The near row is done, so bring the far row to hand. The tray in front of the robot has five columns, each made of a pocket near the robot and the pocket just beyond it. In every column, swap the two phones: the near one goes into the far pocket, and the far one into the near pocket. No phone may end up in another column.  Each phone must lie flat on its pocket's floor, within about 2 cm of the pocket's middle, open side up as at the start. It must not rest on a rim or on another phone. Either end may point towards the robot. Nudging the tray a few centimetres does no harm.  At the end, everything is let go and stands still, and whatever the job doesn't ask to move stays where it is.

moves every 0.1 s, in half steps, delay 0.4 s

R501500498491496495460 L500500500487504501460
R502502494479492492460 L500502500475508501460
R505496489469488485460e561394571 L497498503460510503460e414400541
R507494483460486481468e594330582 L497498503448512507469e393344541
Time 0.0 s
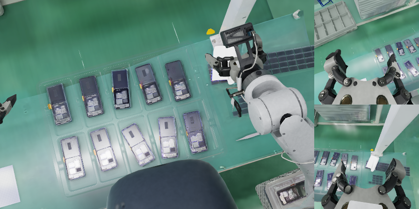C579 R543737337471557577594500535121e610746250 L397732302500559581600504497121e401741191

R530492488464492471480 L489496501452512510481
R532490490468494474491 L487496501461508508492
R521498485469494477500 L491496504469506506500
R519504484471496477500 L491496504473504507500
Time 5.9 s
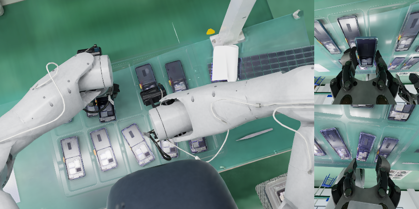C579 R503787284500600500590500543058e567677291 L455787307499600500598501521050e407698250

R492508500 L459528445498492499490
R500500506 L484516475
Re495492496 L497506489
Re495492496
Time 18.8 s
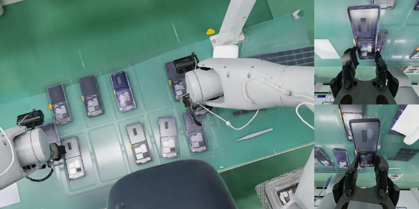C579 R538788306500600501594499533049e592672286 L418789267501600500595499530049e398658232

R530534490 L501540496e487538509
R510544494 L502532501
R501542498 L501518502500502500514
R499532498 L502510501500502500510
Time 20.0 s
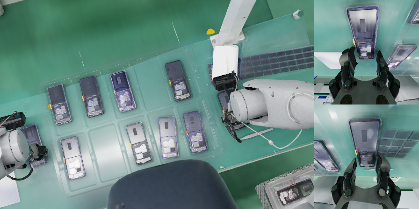C579 R559801299500600500595500530058e609679280 L408800267500600500595500530058e394667233

hold
R500462500 L501462502
R500422500 L499424502
R477434500 L509438519
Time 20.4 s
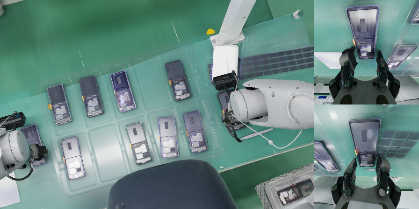C579 R559801299500600500595500530058e609678279 L408800267500600500595500530058e394665232

R458466495502504501500 L522470533
R414482472500508500500 L553484562e519510536
R381482459500512500500 L571482590500502500500e530518556
R364490450499510502500 L586488602
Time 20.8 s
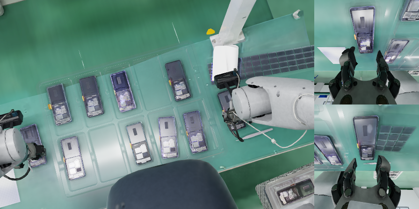C579 R558791298500600500596500529058e609675278 L409791268500600500595500531058e395661230

R362500452499508502500 L584494602500504500500
R362512450499508502500 L583502598
R364518452500510500500e356510541 L584506600500504500500e556544567
R400526464e381510525 L585514598e559556566
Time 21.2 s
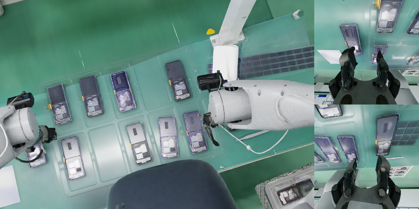C579 R538787293501600501598499519058e599677284 L422787284500600500595500530058e401663238

R430532476502502501500 L586522601501504498500
R468522489 L565528574
R488508492e463476498 L544532550
Re474468497 L519522520
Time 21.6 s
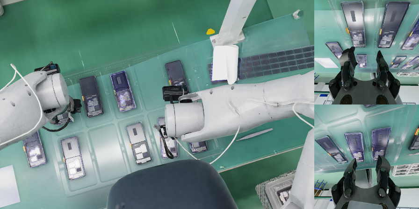C579 R513790284500600500599500511058e580682292 L438787304499600500596501528058e412669252

R504500507 L511508505
hold
hold
hold
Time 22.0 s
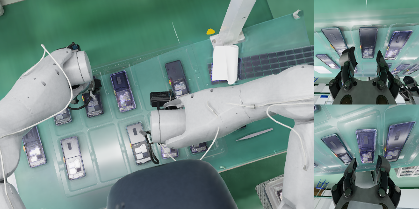C579 R508793282499600500600501509058e571682293 L447792315499600500596501527058e422677259

hold
hold
hold
hold
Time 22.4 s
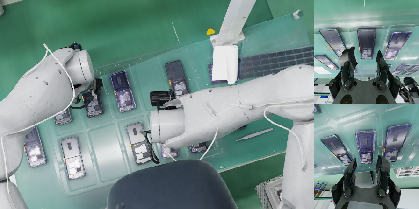C579 R509793282500600500600500510058e569681293 L448792315500600500596500527058e422679260

R498516501500496500500 L502518499
R496534505500494500500 L505536495
R499536502e463498498 L504538495
R501530498e460486495 L501528498
R503518503 L498520501
R503514503 L498516499
R500510500501500498477e472484494 L496510501500500500478
R501506498498500499477e467476491 L496506501500500500478
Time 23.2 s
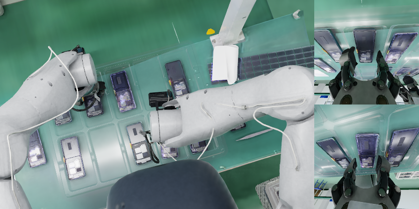C579 R508799283499600500599501512058e566681293 L449798315500600500596500527058e423682261

R501500502501498498486 L496502501499500502486
R503500503502500499486 L496502499499500502487
R502500501500500500486 L496502499499500502487
L494502498500500500487
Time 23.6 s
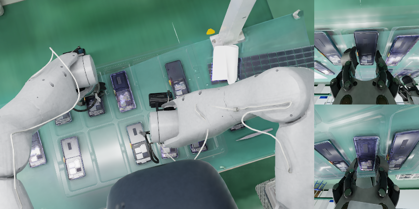C579 R508801283499600500599501512050e561679292 L449800315501600500596499527050e424684261

L494502498
L494502498
L497502497
L497502497
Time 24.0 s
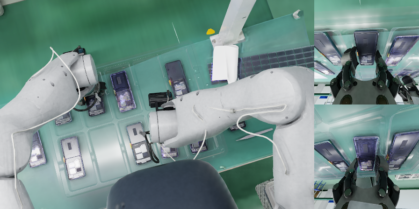C579 R508801283500600500599500512050e560677291 L449800315500600500596500527050e424684261

L497502497
L497502497
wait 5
R497460503 L500462494
R496420505 L503422490
R486430527504496501490 L510428488
R481462547504492501490e484458483 L514460479
R468478593502488501490e466478489 L526478437
R458480636502482501490 L540474407502498499490e446476464
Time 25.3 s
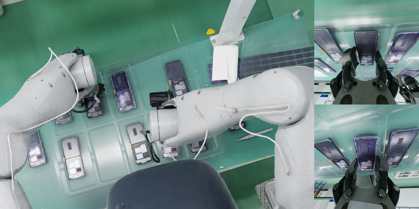C579 R509794283501600499599500512050e560674290 L448794313499600499596501527050e422680260

R452494659504484501490 L549480391e444488464
R452512653502484499490 L553488392499498496490
R463528612502488499490 L547502390
R474538574502492499490e465572507 L547510390501498496490
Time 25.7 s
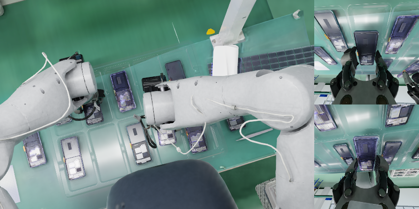C579 R503787300500600499598501521050e556670288 L451789301498600500596502529050e416673256

R488550528e485564508 L537520413
R491554504 L529526441e510504509
R494546492 L515536475e530498521
R497534495 L502542492
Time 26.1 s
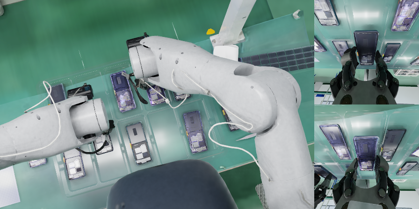C579 R496791325501600501595499530050e547678289 L459789279498600501595502531050e409673251

R497520497500498500514 L499536504
R497510497500498500508 L501528502
R499504498500500500505 L503516503501500498514e527490516
L503508503501500498509e529480514
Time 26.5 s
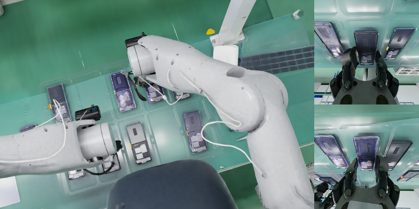C579 R495800325500600500595500530050e545687290 L462796272500600500595500531050e410676252

L496500507501500502506
L500496508
L502496507
L503496505
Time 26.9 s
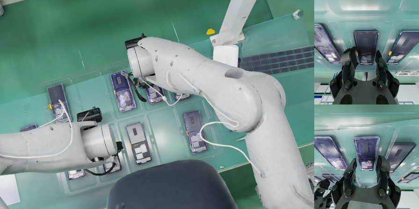C579 R495801325500600500595500531058e545688290 L462801271500600499595500530059e412677255

L503496505
L503498503
L503498503
L504498501
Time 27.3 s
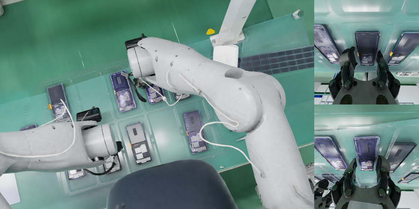C579 R495801325500600500595500530058e545688290 L462801272500600500595501531059e414676255

hold
hold
hold
R498460499 L500462500
R498420499 L500422500
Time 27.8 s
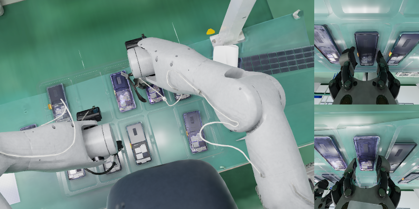C579 R495801325500600500595500530058e545686289 L462801272500600500595500531059e413674254

R518430503 L478436506
R540464497 L455468506
R585482476e590460510 L401484500e463458453
R617478466e622454509 L365482502500496500500e448456432
R629480461 L341488504499494504500
R629486461 L344496503499494502500
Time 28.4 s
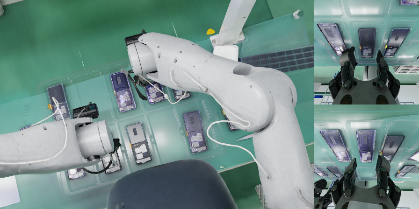C579 R498790324500600500595500531058e552678289 L459790273500600500595500530059e409666249

R633496462 L343508505499494502500e445504435
R633500460499500502500e624484472 L342516502499492502500e448520442
R631508459e626496466 L384526501499494502500
R630514457 L419532499
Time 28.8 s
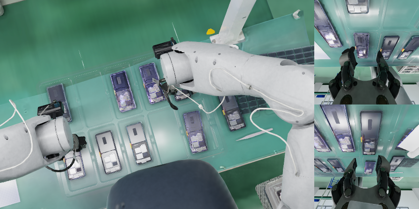C579 R523788316500600501595499531058e573671289 L431787273501600500595499530059e400661237

R598522467 L464540494
R566526479 L482544491
R530532490 L498536493e492530506
R511538497e510532509 L501524498e493522502
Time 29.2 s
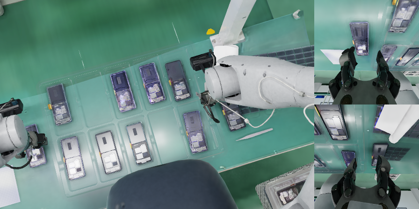C579 R549789308500600501595500532058e593668284 L408791275500600501595500532059e394664230

R502532499e504530509 L499512498
R501522498 L497506497
R500510500
R501504502
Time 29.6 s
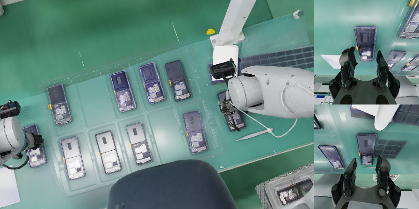C579 R557796306500600501595500532058e601670282 L406798274500600500594500533059e393668232

hold
hold
hold
hold
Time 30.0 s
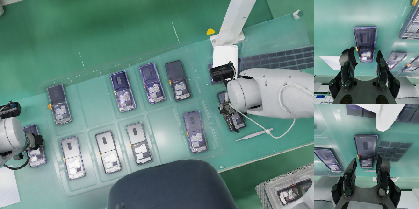C579 R557799305500600500595500531058e601673283 L406798274499600500594501533059e392669232

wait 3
R498508501500496500500 L499508502
R498516501500492500500 L499516502
R498514499500496500477 L500512500500500500477
R500506500500500500477 L502506501500500500477
R500502500500500500486 L502502501500500500486
R500502500500500500486 L500502500500500500488
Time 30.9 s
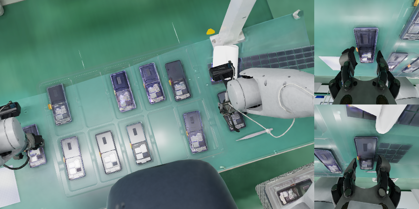C579 R557800306499600500594500534058e600674283 L405800274499600500594501533059e392670232

R500500500500500500486 L501502498500500500488
L501502498500500500488
R500460500 L501462498
R500422500 L501422498
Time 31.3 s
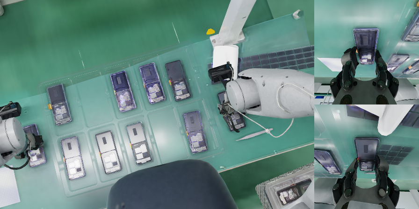C579 R557801306499600500594500534050e600673283 L405801274500600500594500533049e392669232

R480432499 L517434519
R460464489 L537466533
R416478466500500500490e476512518 L579480559498504499490e524510542
R383480451e456524531 L606480583e536520564
R365488442498500501490 L624488599
R367498441 L623498594501504498490
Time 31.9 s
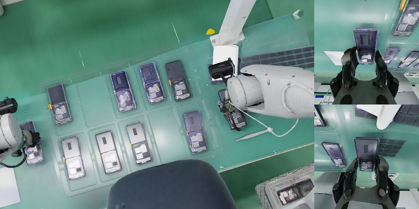C579 R554790304500600500594500533050e600669282 L409790277499600501594500534049e394665232

R366510442499498502490 L622510592
R367518441499500502490 L622516594
R401526452e407536522 L593526569500504500490e563556557
R431532464e420520511 L564532545e544554537
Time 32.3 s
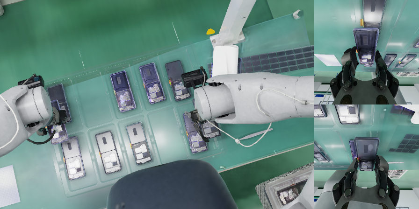C579 R529787295500600500595499531050e589674287 L430787295499600500595500533049e404669244

R470538488 L531542517
R491544493 L513546504
R502540499 L501540496
R502532499e465492499 L501532496
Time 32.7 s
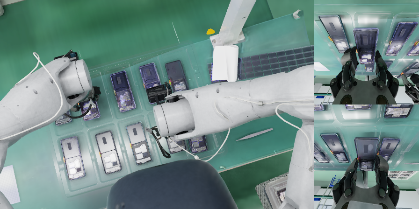C579 R509792286499600500595501530050e574682293 L448792310499600501595500531049e416678257

R502518499501500498514e462474496 L501520498498500499514
R507506506503498497508 L499510498498500499510
R503500505502500499505 L499504498499500502507
R503500503e490488497 L499502496
